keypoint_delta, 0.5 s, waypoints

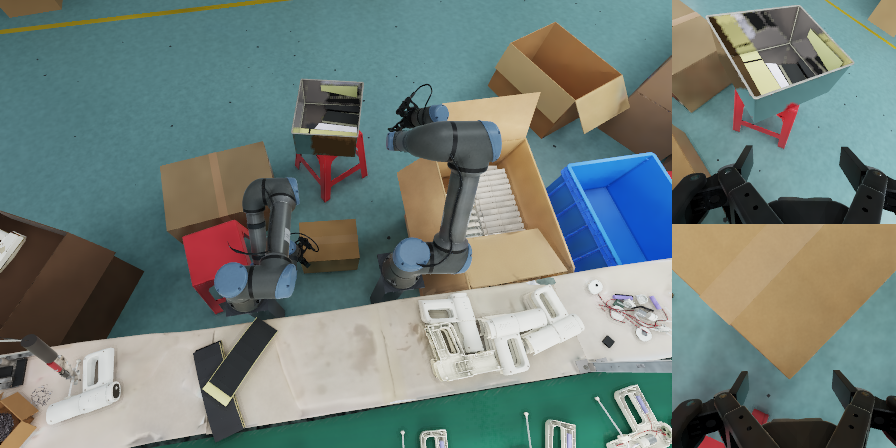R -195 1783 565, 12 99 12, 75 -1 -66, 87. L 276 1240 1064, -42 75 51, 59 -20 78, 88. Camera 2049, 0 92 40, 100 0 0

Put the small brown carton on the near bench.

R500500501497500502504499495 L385720503451546436569534392
